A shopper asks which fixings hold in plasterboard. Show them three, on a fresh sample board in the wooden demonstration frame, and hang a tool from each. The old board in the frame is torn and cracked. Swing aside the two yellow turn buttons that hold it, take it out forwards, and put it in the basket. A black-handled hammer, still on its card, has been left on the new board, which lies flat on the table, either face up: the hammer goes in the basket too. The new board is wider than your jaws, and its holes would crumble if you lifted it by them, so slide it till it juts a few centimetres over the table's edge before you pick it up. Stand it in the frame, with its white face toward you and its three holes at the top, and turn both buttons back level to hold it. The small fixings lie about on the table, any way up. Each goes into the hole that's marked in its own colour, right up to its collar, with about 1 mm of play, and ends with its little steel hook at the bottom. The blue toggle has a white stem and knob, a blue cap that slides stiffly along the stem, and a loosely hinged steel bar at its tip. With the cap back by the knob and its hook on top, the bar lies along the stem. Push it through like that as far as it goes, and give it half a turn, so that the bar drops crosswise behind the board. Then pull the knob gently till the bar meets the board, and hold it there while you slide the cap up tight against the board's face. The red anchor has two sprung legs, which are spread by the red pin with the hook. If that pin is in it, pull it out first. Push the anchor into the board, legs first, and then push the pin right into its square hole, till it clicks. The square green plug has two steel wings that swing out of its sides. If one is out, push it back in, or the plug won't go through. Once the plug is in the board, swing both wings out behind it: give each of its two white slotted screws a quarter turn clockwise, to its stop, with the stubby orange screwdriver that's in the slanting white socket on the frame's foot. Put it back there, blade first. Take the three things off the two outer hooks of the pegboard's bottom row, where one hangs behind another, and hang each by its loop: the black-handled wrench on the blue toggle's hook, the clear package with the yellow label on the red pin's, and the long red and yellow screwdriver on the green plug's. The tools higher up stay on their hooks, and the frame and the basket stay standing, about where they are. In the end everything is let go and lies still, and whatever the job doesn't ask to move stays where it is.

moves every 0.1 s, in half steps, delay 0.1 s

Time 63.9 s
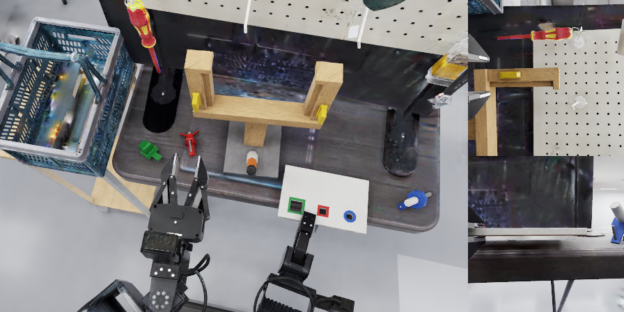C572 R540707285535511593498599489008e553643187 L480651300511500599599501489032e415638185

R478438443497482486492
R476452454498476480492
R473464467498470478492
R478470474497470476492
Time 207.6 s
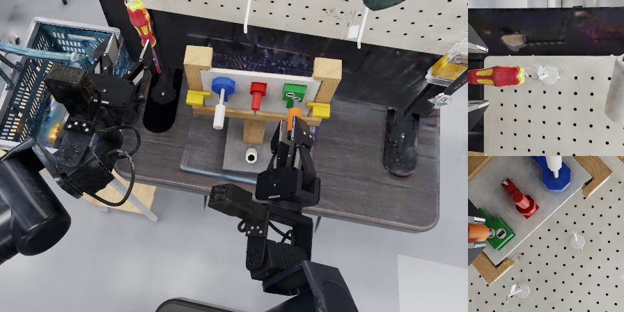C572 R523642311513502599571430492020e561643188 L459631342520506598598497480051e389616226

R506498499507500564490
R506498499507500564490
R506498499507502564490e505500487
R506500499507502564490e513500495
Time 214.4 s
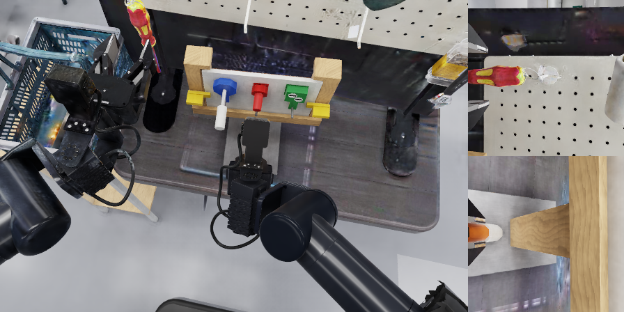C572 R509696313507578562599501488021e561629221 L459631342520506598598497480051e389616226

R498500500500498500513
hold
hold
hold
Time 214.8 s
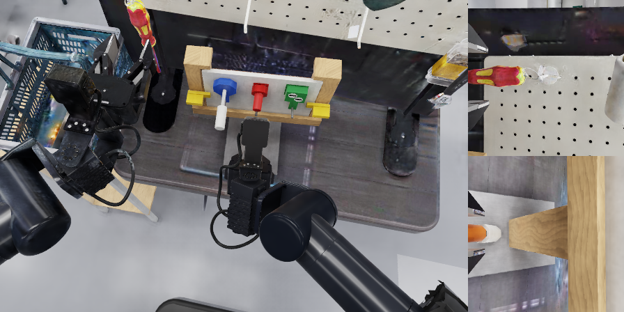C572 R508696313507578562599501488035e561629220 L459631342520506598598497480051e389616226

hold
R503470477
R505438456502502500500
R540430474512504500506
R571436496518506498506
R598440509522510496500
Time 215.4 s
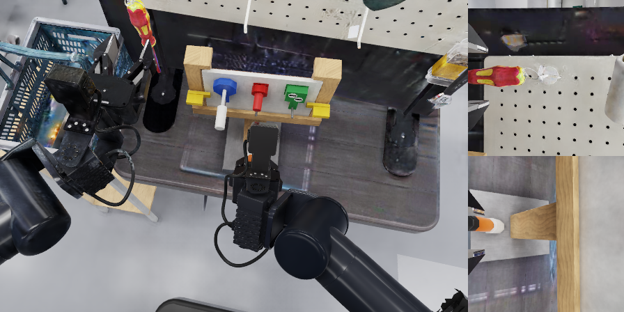C572 R514685308509575566599500487038e570630216 L459631342520506598598497480051e389616226

R592440510522510496500
R594442510522510496500e570484474
R592442512522510496500e568480474
R594442512522508496500
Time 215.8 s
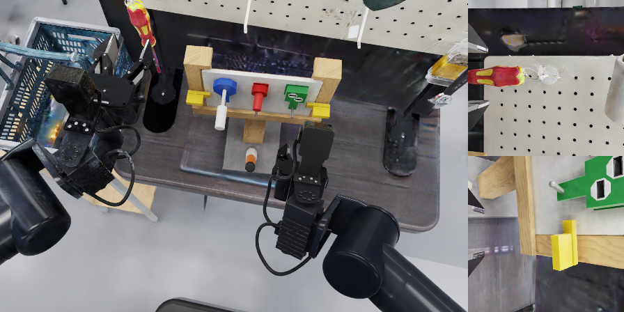C572 R531674310515565575598500481040e583629211 L459631342520506598598497480051e389616226

R594438512522508496500
R598440511522510496500
R594442512522510496500
R594442510522510496500
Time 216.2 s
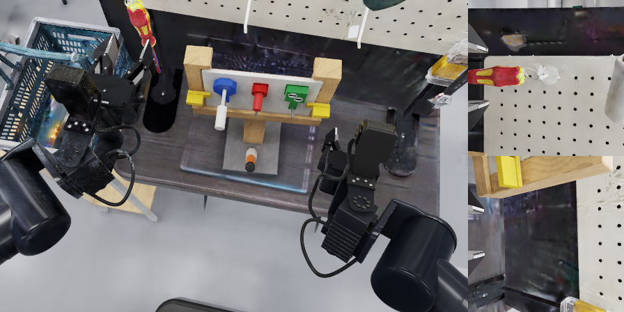C572 R553661313523550584597500474040e597624204 L459631342520506598598497480051e389616226

R594442510522508496500
R596442509522508496500
R596442509522510496500
R596442509522510496500
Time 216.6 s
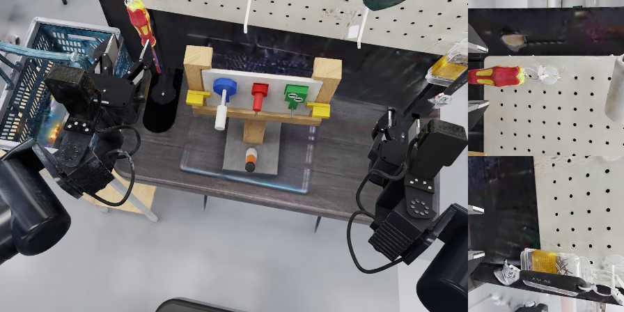C572 R572648315529536589595502468040e606618198 L459631342520506598598497480051e389616226

R596442509521510494500
R558466505511506496500
R520492500e500504490
Re495510495
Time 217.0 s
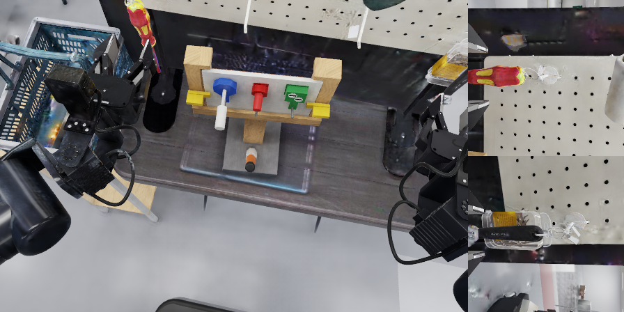C572 R587640317534525591593503464040e611614194 L459631342520506598598497480051e389616226

hold
hold
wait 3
R506506519
R511510536498502502500
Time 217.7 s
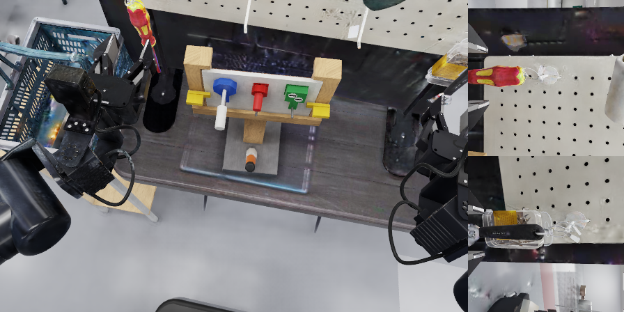C572 R587640317534525591593503464040e610616194 L459631342520506598598497480051e389616226

R516508538
R514504530
R513504524
R509502514
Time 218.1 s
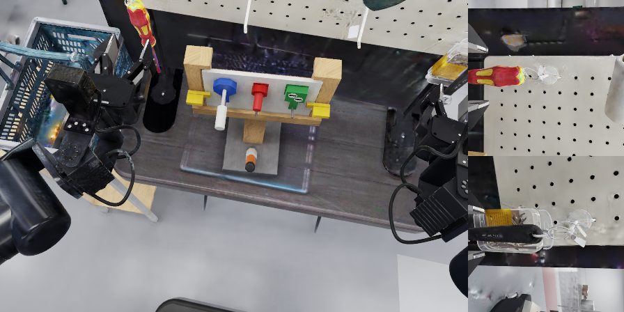C572 R588642323534526590593504464040e607617197 L459631342520506598598497480051e389616226

R507502513
R507504515
R507502515
R507502513
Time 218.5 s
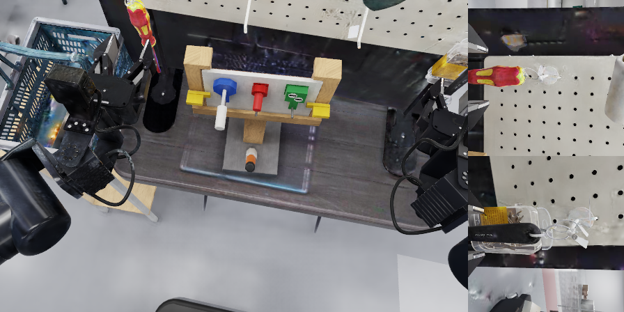C572 R590643327534526590593504463040e606617199 L459631342520506598598497480051e389616226

R507504513
R506504511
R503502505
hold
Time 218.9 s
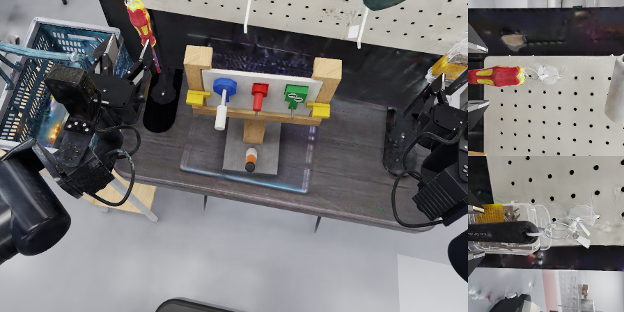C572 R591643329535526590593504463040e605617201 L459631342520506598598497480051e389616226

R500500500500500502468
R500500502500500502468
R500500500500500500479
R502502500500500500491
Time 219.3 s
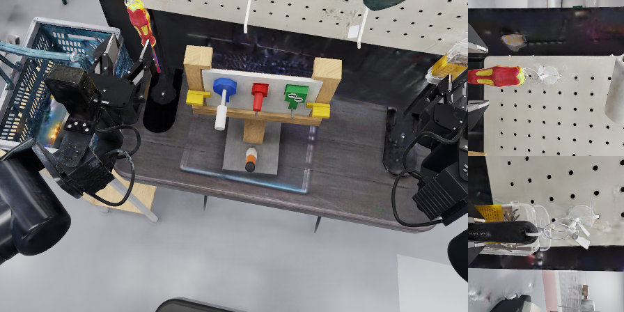C572 R591643329534526590593504463018e605617201 L459631342520506598598497480051e389616226

R502502500500500500491
R502500500500502500491
hold
hold
hold
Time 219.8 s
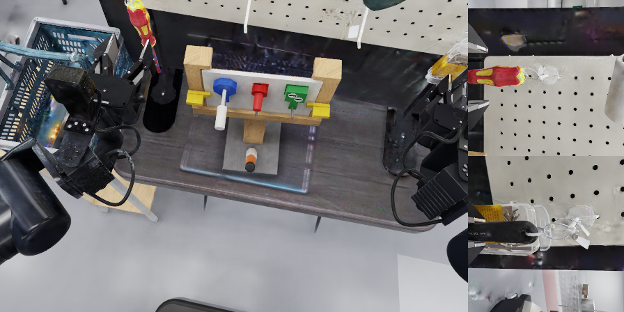C572 R591643329535526590593504463018e605618201 L459631342520506598598497480051e389616226

hold
R499492496
R498484490
R495480476
R495482464
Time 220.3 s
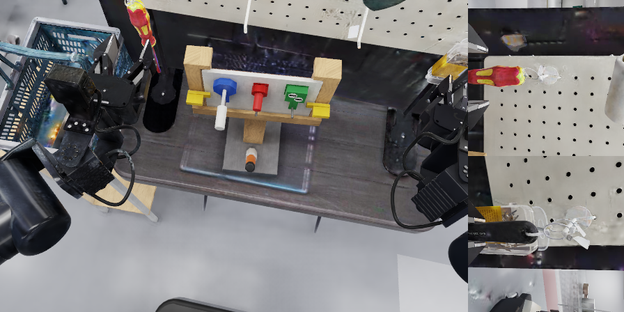C572 R590641327535526590593504463018e606617200 L459631342520506598598497480051e389616226

R487488447
R483490436500498500490
R459502451500492500490
R439512472500490500490
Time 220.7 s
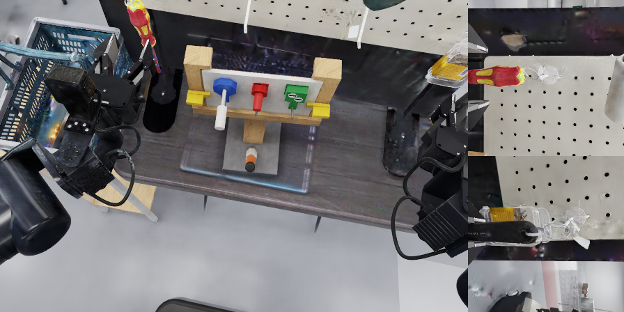C572 R587639317534526590593504464018e610616194 L459631342520506598598497480051e389616226

R432516479498490500490
R429518484498490502490
R430516486500490500490
R425518484500488500490
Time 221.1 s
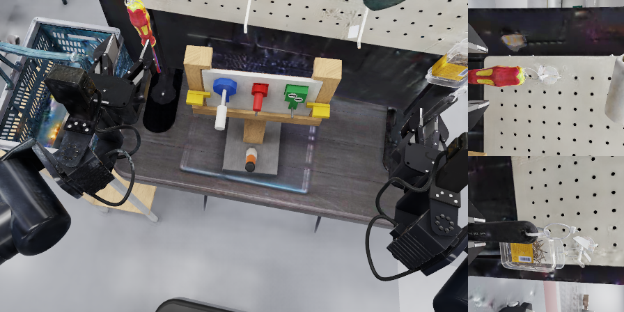C572 R574642313528526592595504470018e608618193 L459631342520506598598497480051e389616226

R455510491500492500490
R455512491500492500490
R441514490500490500490
R423520485498488502490
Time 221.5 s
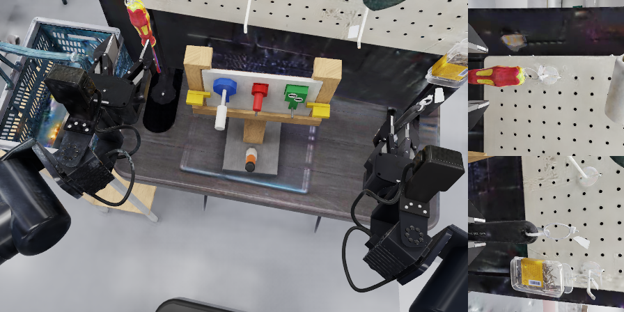C572 R563645311523526594597503476018e605621193 L459631342520506598598497480051e389616226

R455510491500494500490
R456512493500494500490
R442516493500492500490
R427522490498488500490
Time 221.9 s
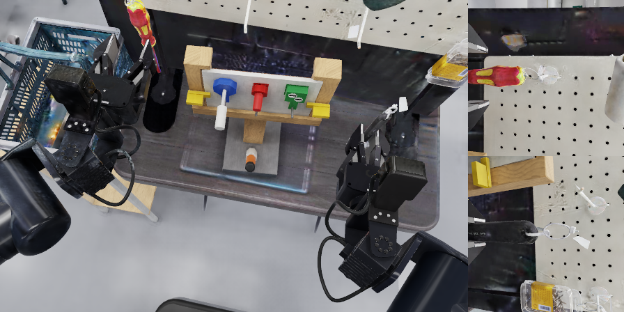C572 R552648309518526595598503481018e601624195 L459631342520506598598497480051e389616226

R458514494498492500490
R459514498500494500490e476516503
R443518501500492500490e465522507
R429528500498488500490
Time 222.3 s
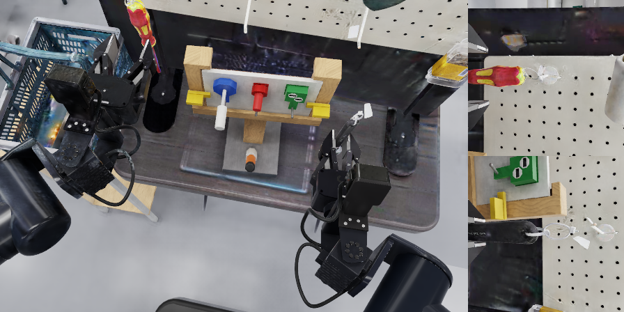C572 R541652308512527596599503487018e596627196 L459631342520506598598497480051e389616226

R459516500500492500490
R460518504500494500490
R445522509500492500490
R431528510500488500490
